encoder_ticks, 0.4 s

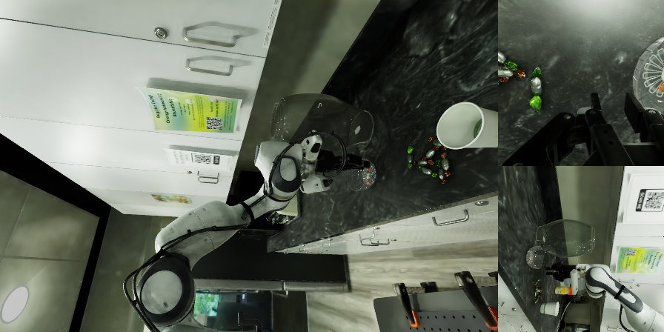R joints -1 18 -1 -127 -1 144 20, 548 -21 89, -2 0 -100, 38 92 -1, 31. Camera 131 -597 552, 54 83 -13, 0 -16 -99
2033,2258,2036,608,2036,3688,2279,31

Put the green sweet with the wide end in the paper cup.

1963,2244,2029,566,2038,3730,2124,32
